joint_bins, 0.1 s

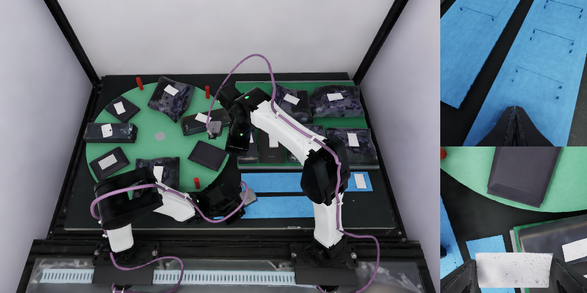R joints 39 114 105 -73 -6 -42, 308 -32 155, 5 16 -99, 99 -14 3, 56. L joints -67 104 35 26 -1 0, 161 -69 16, 30 -67 -68, -92 -40 -1, 0. Camera -166 -7 965, 51 2 -86, 2 -100 -2

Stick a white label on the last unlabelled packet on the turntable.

130 138 141 125 128 132 148 128 128 128 128 128 128 0
